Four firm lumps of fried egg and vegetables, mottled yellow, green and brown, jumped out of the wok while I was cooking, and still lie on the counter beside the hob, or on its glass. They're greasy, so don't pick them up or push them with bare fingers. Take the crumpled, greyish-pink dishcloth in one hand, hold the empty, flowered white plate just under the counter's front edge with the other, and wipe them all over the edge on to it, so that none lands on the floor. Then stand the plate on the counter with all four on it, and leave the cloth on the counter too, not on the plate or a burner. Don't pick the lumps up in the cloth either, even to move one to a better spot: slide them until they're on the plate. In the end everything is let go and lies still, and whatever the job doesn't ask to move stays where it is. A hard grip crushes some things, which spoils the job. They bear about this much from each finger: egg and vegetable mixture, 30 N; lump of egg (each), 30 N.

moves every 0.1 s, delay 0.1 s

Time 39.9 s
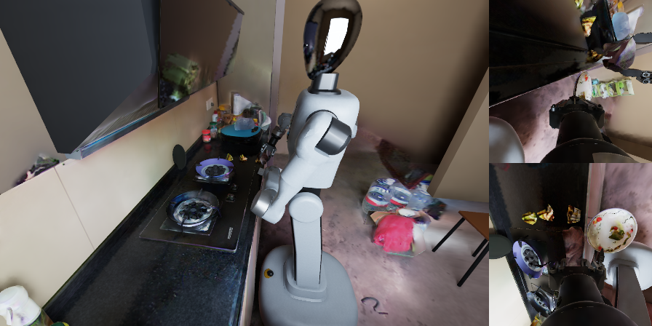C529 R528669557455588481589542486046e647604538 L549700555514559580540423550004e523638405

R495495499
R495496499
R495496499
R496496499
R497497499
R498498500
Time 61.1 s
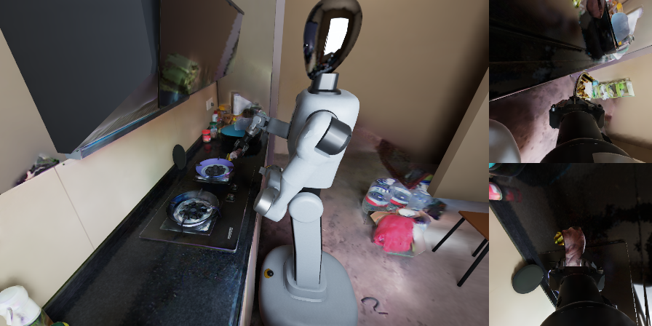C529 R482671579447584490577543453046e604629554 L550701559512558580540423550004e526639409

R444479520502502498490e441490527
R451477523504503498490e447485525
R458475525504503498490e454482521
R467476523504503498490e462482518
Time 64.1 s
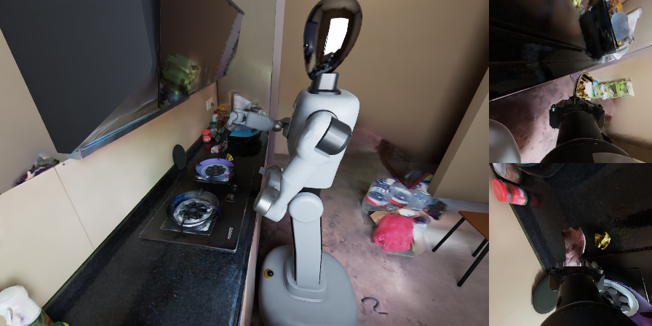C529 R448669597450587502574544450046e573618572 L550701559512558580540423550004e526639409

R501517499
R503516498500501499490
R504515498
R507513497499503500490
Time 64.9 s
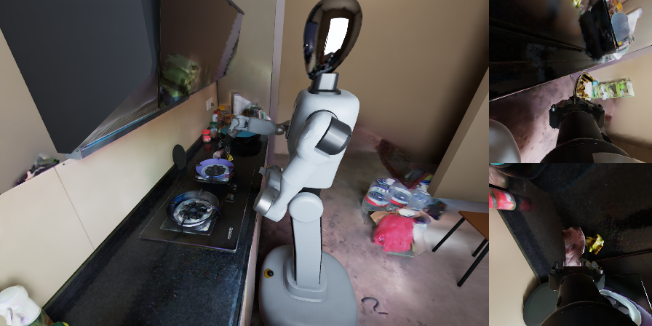C529 R453678596451587505571544445046e578622569 L550701559512558580540423550004e526639409

R514501494500506500490e513508491
R513500493499506500490
R513499495500505500490
R514499495500504500490
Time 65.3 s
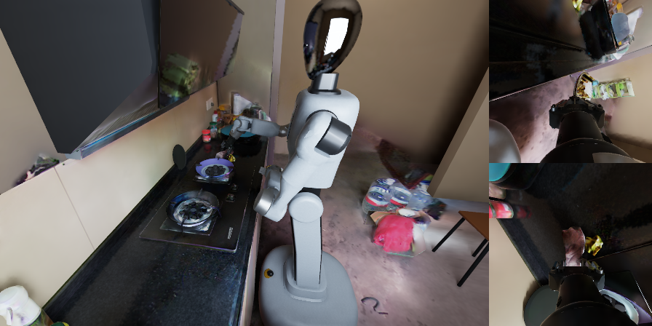C529 R458678594452587509567544439046e583624566 L550701559512558580540423550004e526639409

R514500494500503500490
R514500495500503501490
R513500495500503501490
R514500495
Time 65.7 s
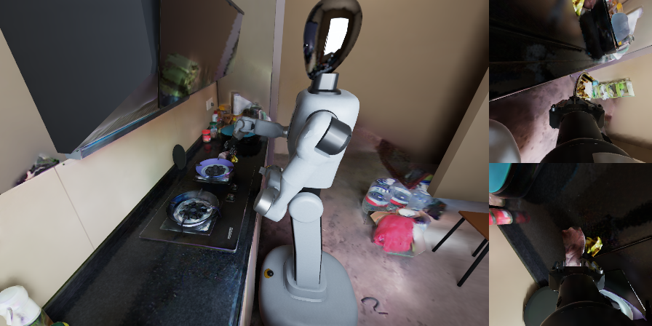C529 R464678592452587512564544436046e588625565 L550701559512558580540423550004e526639409

R514500495
R514500495500498500490
R514500494500497500490e513502494
R514499496500496500490e514502494
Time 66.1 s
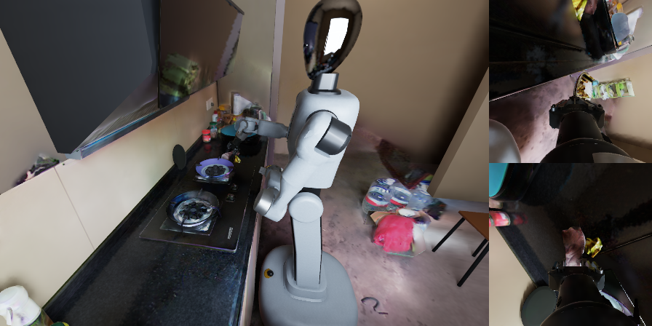C529 R469678590452587511564544437046e594625564 L550701559512558580540423550004e526639409

R513499495500497500490
R514500495500497500490
R514500494500495500490
R514500495500495500490
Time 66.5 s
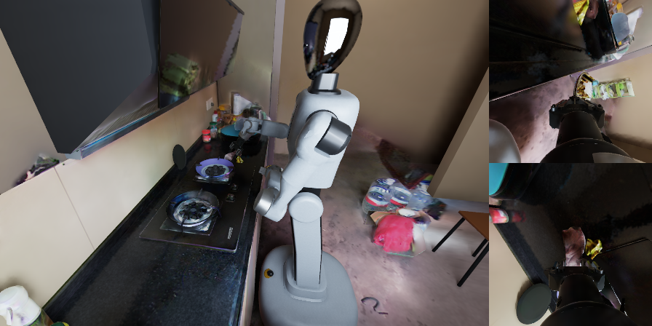C529 R474678588451587508568544441046e599625562 L550701559512558580540423550004e526639409

R514499496500496500490
R514500495500496500490
R514500495500495500490
R514500495500496500490
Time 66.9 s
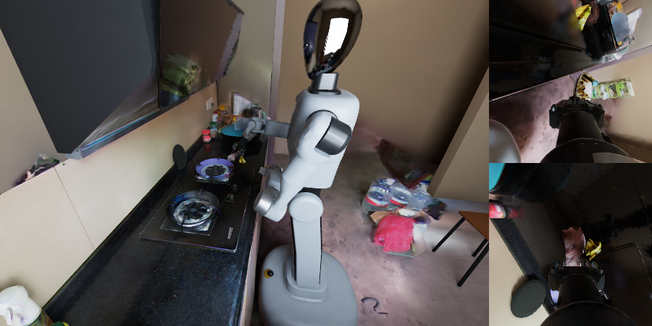C529 R479678586451587505571543445046e604623562 L550701559512558580540423550004e526639409

R515500496500497500490e513502491
R515499496500497500490e513503489
R514500496
R514500497500499500490
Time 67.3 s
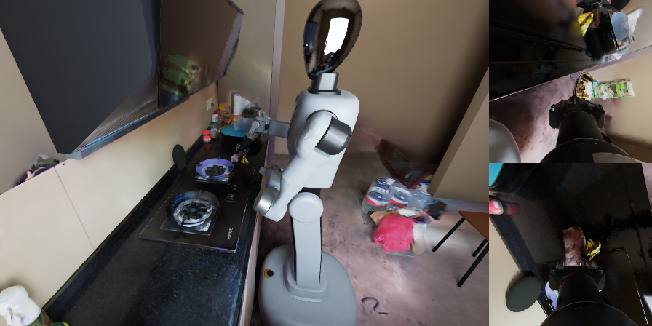C529 R485678584451587502574543449046e610623559 L550701559512558580540423550004e526639409

R513500497500498500490
R510500498
R508500498
R507500498
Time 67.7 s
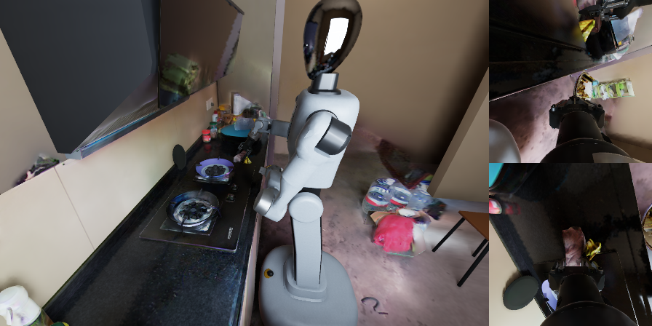C529 R489678583451587501576543451046e614622558 L550701559512558580540423550004e526639409

R506500498500499501490
R506500498
R505500498e503504493
R505500498e502504493
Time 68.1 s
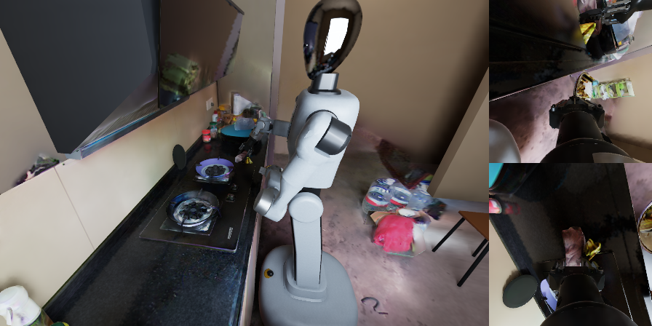C529 R491678582450587501576544452046e616622556 L550701559512558580540423550004e526639409

R505500498
R504500499
R502500499
hold
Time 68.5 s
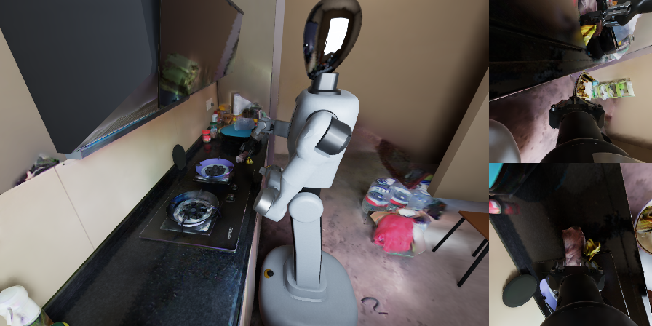C529 R492678582450587501576544452046e617623555 L550701559512558580540423550004e526639409

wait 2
R501500498500498500490
R501500496500496500490
R501500491500493500490
R500500488500491499490
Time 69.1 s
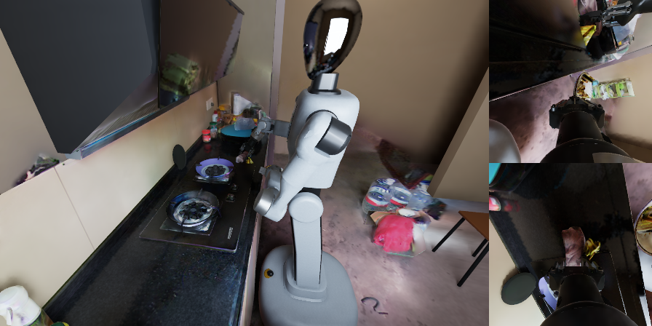C529 R493678580450586499577544455046e617622555 L550701559512558580540423550004e526639409

R501501487500490499490
R502501486500490500490
R507502489500493500490
R510502491500495499490
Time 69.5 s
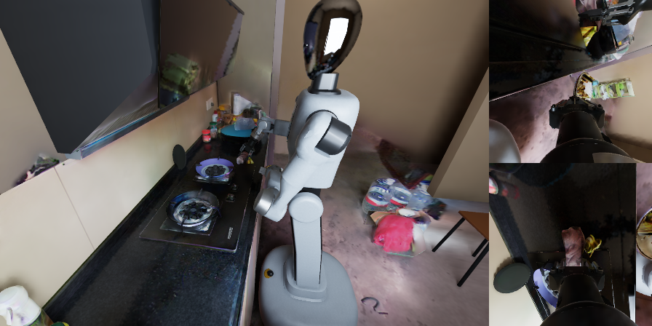C529 R493678576450587493582544465046e618620556 L550701559512558580540423550004e526639409

R512501492500496499490e509500493
R514501492500496500490e510501490
R514501493
R514501494499498500490
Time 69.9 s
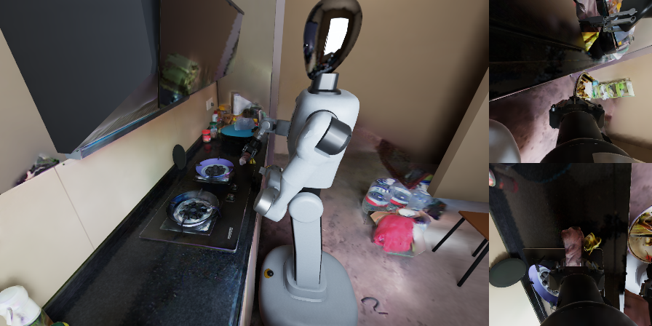C529 R498678573451587491584544470046e622620554 L550701559512558580540423550004e526639409

R514500494
R514500496
R514500495
R514500495
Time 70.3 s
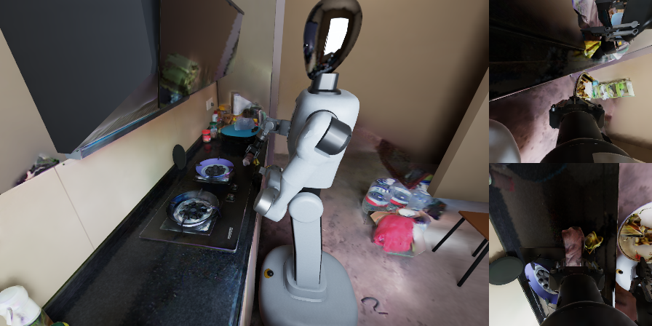C529 R503678571451587489585544470046e626618551 L550701559512558580540423550004e526639409

R514500495
R514501495
R514501495
R514501495
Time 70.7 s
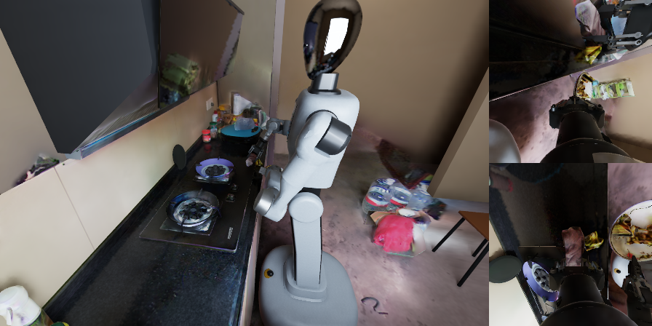C529 R508678570451587490585544470046e631617547 L550701559512558580540423550004e526639409

R515501495
R515501495
R515501495e510499486
R515501495e510499485
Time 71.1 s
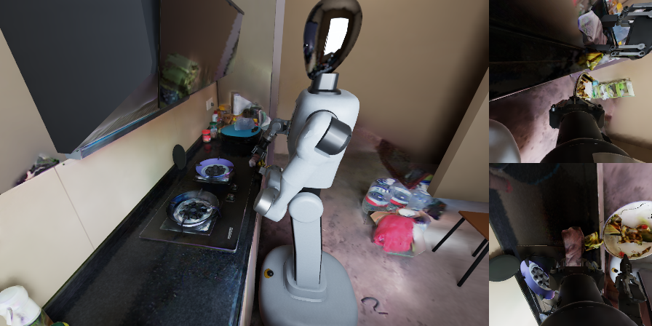C529 R514678568451587489585544470046e636615543 L550701559512558580540423550004e526639409

R514500496
R514500497
R513500497
R513500496
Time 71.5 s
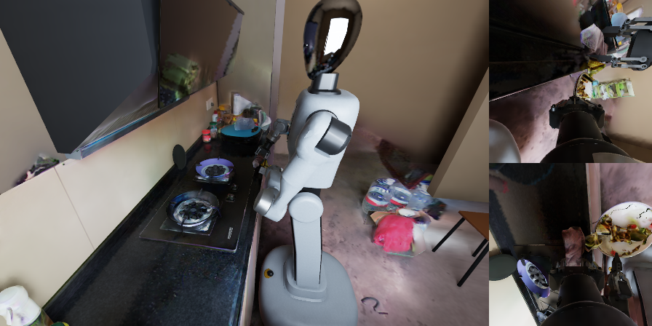C529 R519679566452587489585544470046e640614538 L550701559512558580540423550004e526639409

R513500496
R514500496
R512498497
R510496498
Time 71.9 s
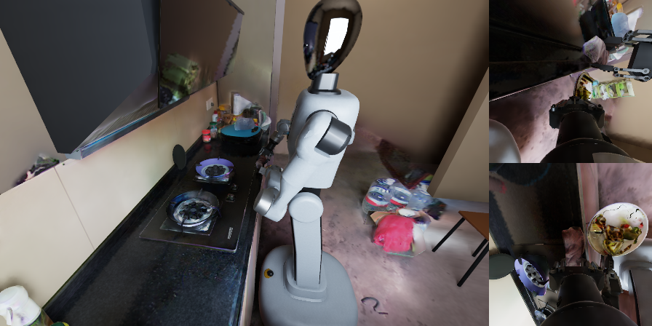C529 R524679564451587489585544470046e643612534 L550701559512558580540423550004e526639409

R504492501e502501494
R499489502e499503498
R495487504
R494486505
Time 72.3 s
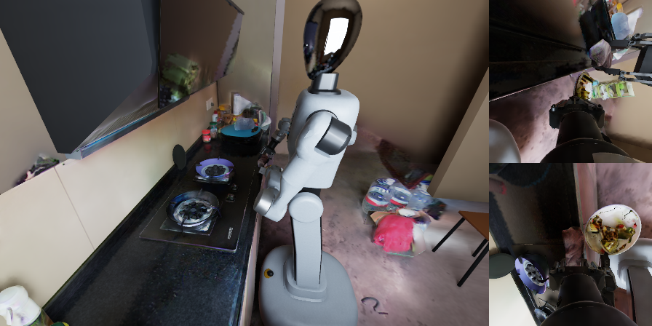C529 R527676564452587489585543470046e645611532 L550701559512558580540423550004e526639409

R494486505
R494486505
R495489504
R496491504
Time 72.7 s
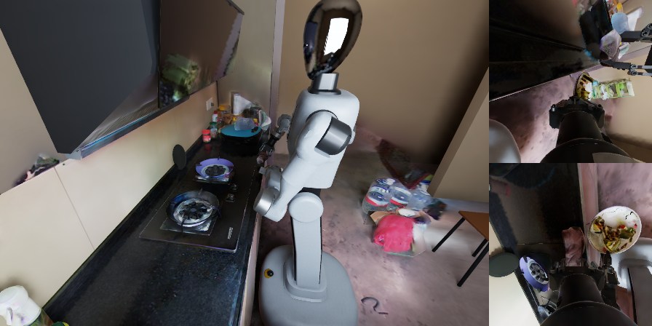C529 R525671566452587489585543470046e644611534 L550701559512558580540423550004e526639409

R497495502
R498497501e501496505
R499499500e501496504
hold
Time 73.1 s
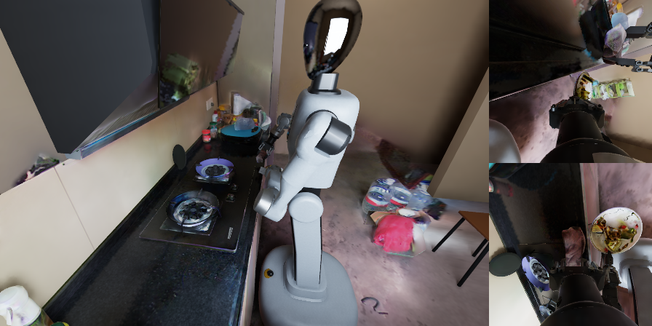C529 R524670566451587489585544470046e643611536 L550701559512558580540423550004e526639409

hold
hold
R498500502501500499490 L501498499
R497500504 L501496499500500499497
R495500506501499498490 L502493497499501497497
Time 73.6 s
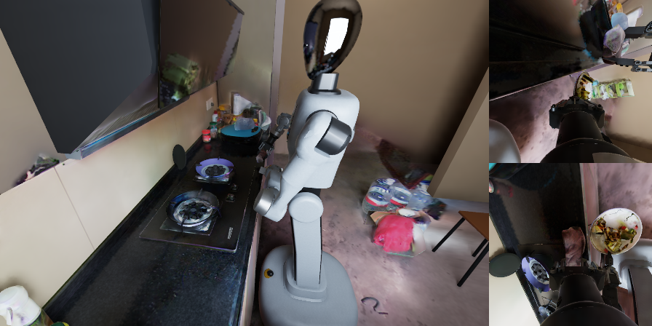C529 R525670567452587490585543470046e644610536 L550700559512558580540423550004e526639409

R495502509502499497490 L502491495499502496497
R494502511502500496490 L501488495499502497497
R494503512502500496490e491494524 L500487495499501497497
R492502513502499496490e491492525 L500485495500501496497
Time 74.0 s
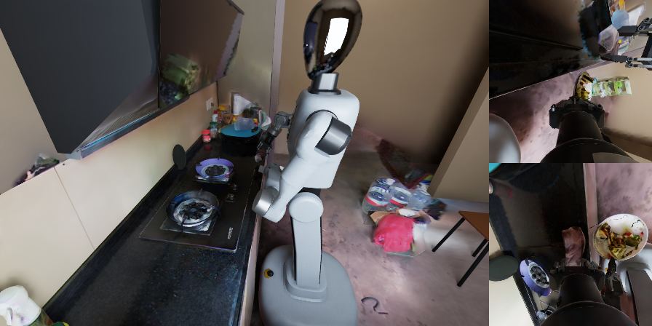C529 R522670570456589492587540472046e640610543 L552697557517559579537422550004e525639407

R494503512502499496490 L499485495500501496497
R494503512502500496490 L497486495499501496497
R494503513503500496490 L497486495499501496497
R493502513503499496490e489490524 L497486495500500497497
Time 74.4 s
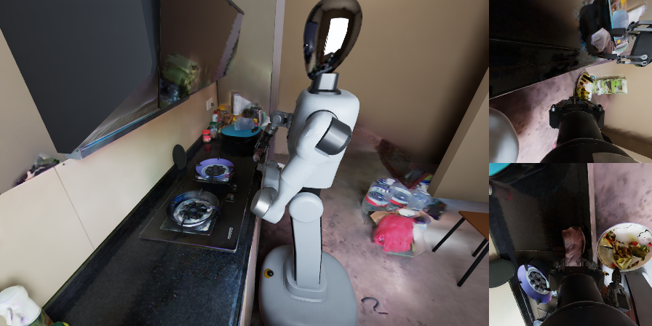C529 R520671575461592495589536474046e636608552 L552691555522558578533420550004e523638405

R493502512502499496490e489488524 L497486495499500497497
R495504513502499496490 L498486494499501496497
R496505513502499496490 L496485495500501497497
R497505513502500496490 L494488494
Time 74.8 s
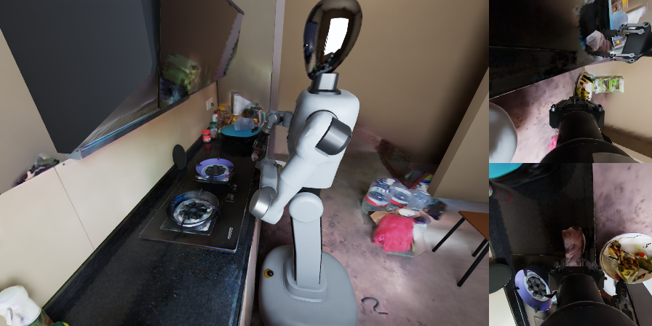C529 R517672580466594497592532476046e631605560 L552686553526558577529419551004e522637403

R497505514503500497490 L495487493500500498497
R497505514503499497490e491489516 L495486493
R497505513502499496490e490487517 L493487493500500498497e489494493
R498505514502499496490 L494487493e488494494
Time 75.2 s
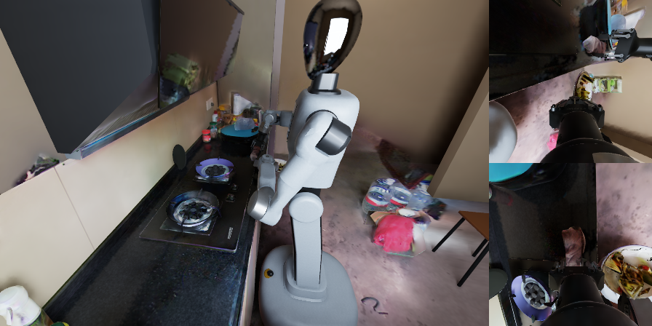C529 R516674586470596500593529478046e627602566 L550681550528557577526418551004e520637400

R498506514502500496490 L494489493
R498505514502500496490 L496489493499500499497
R498505514503499497490 L494487493500500498497
R497505514503499497490 L493486494
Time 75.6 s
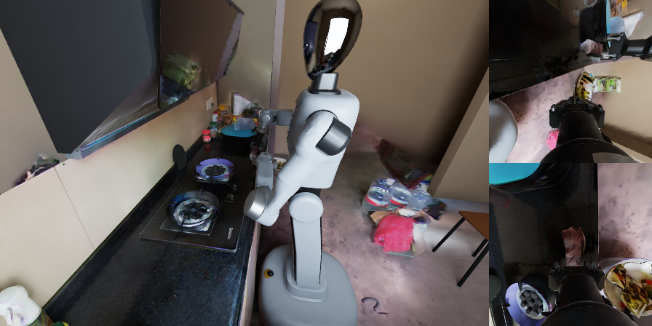C529 R515676591476597503595525479046e623599571 L548677547529557577525418552004e517635398

R497505513502499496490 L494488493500500498497
R498502509 L497492496
R499503508501500498490 L495493496e491494496
R499504508501500498490 L495494494e490493495
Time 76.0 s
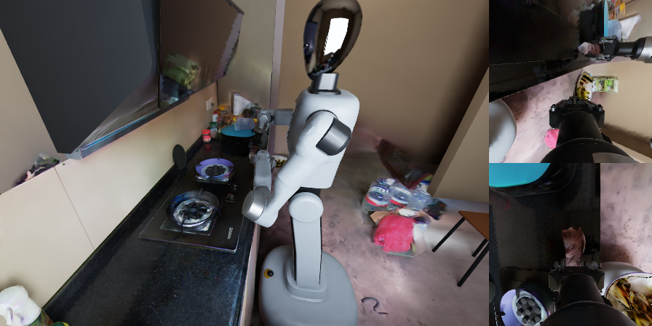C529 R514677595479598505596521481046e619597575 L547673545530556577523417551004e515634396

R498503509502500498490 L495494494
R498503508e493491508 L497496494499499499497
R498504508501500498490e493492508 L496496493
R501504508501499497490 L494496494
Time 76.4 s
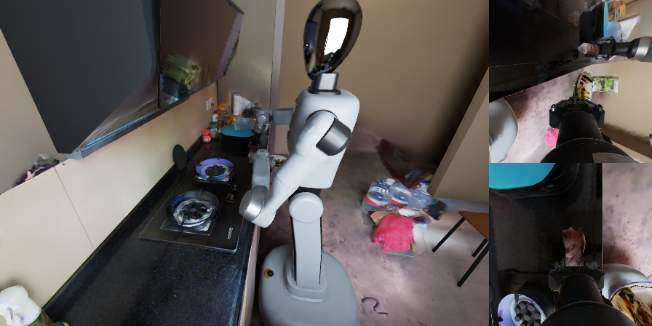C529 R513678598481598507596520482046e617595577 L546671543530557577522418552004e513632394

R500503506 L495497495
R499503504501500499490 L495498496
R499504503501500499490 L495498495500499499497
R499504503501500499490 L495498495
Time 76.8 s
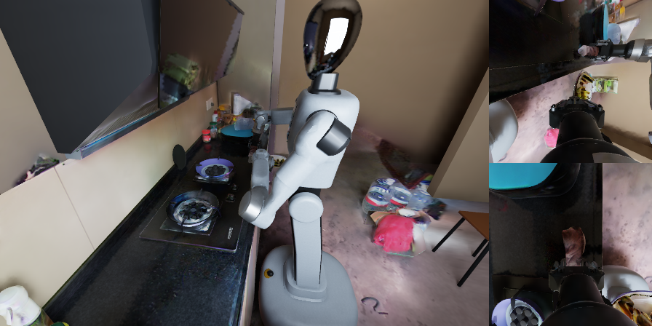C529 R513679600483598508597518483046e615594579 L544670542530557577522418552004e513632392

R500504504501500499490 L496498495e493494495
R500503503501500499490 L497498496e492494495
R500502502 L497498497
R499503502501500499490 L498499496
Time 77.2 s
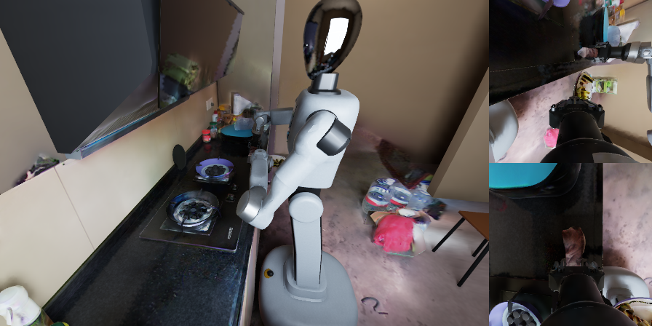C529 R513681601485598509597517483046e614593580 L543669540529556577521417552004e511630390

R499504503 L498498496
R499504503501499499490 L497498496500499500497
R500504503 L497497496
R500504502501500499490 L496498495
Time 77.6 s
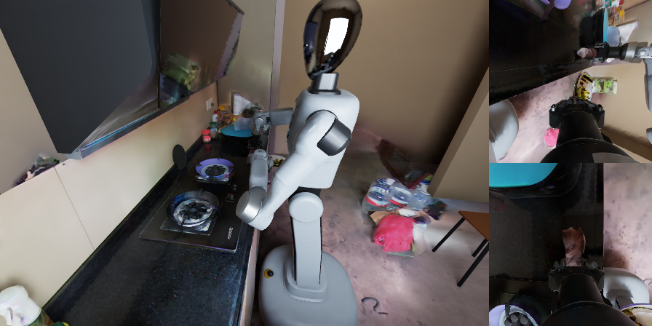C529 R513682601486599510597516484046e613593580 L542668538529556577521417552004e510630389

R500503501 L496500497
R500503501 L497499497
R501504501500500499490 L496498496500499499497
R501504501 L497499497
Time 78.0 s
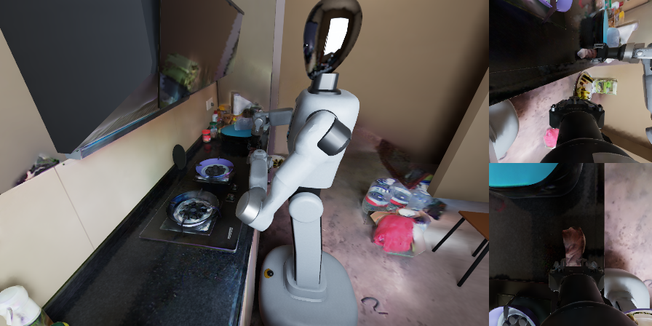C529 R513683602487599511598515484046e612593581 L541668537529556578520417553004e510630388

R501502500 L498500499e495496498
Le495496500
hold
hold
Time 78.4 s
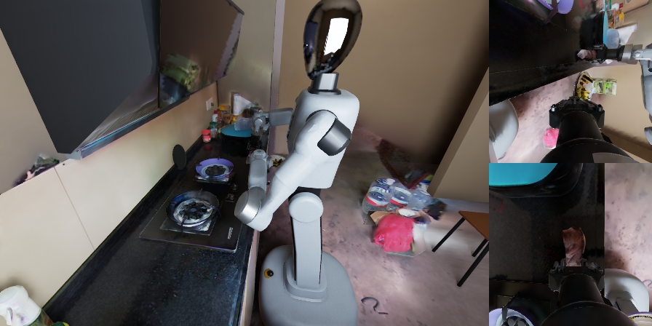C529 R513684602487599511598515484046e611593581 L541668537529556578519417553004e509629387

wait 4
L498499496
L496499493
L494498490500499500497
L493496489
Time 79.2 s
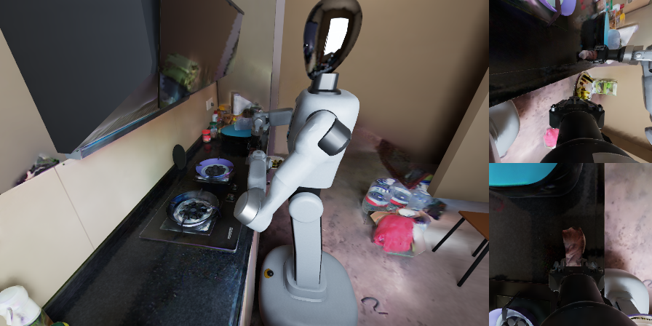C529 R513684602487599511598515484046e611593581 L540668535528556578519417553004e509628385

L492495488501498500497
L494496492
L494496492
L494496490
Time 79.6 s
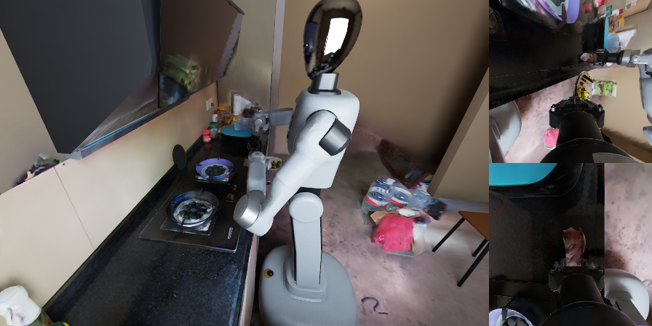C529 R513684602487599511598515484046e611593581 L537667530527556578518417553004e509627380

L492497488500499500497
L492496488500498501497
L493495490
L493496490
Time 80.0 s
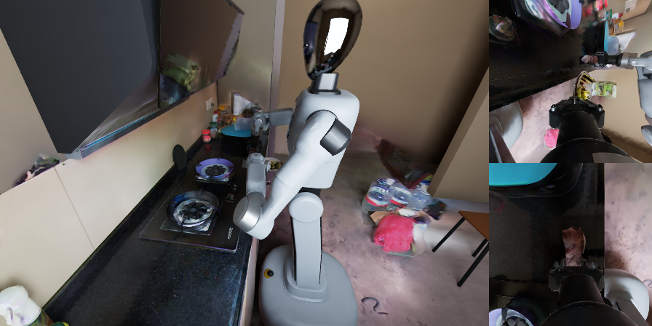C529 R513684602487599511598514484046e611593581 L535667526526556578517417554004e509626375

L492496489500499500497
L491496488500498500497
L492496488
L493496490
